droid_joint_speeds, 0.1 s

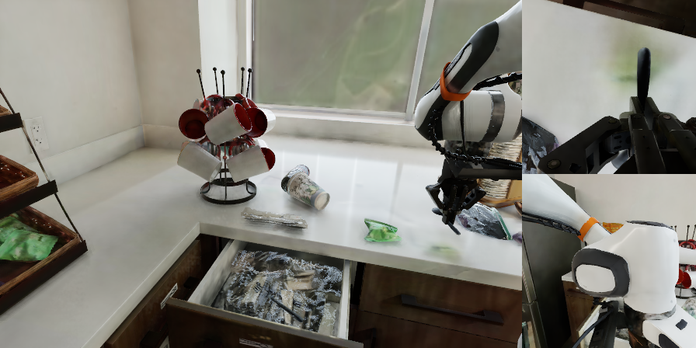R joints -28 5 -27 -129 3 135 -13, 306 -441 81, 0 -2 -100, 70 71 -2, 9. Camera 83 363 467, 70 -61 -37, -65 -76 1

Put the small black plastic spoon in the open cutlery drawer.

[0.25, -0.31, 0.30, -0.37, -0.16, 0.09, 0.00, 1.00]
